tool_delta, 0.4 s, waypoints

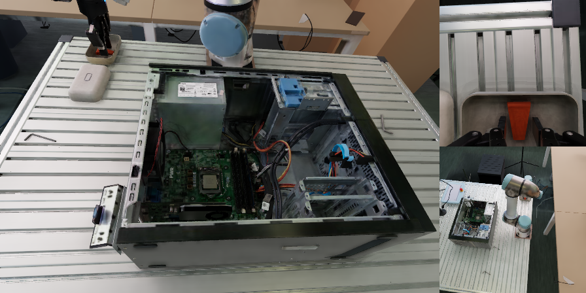R -318 463 705, 0 100 0, -1 0 100, 37. Camera 483, 8 80 59, 99 -10 0

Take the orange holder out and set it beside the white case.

R500500502500500501472
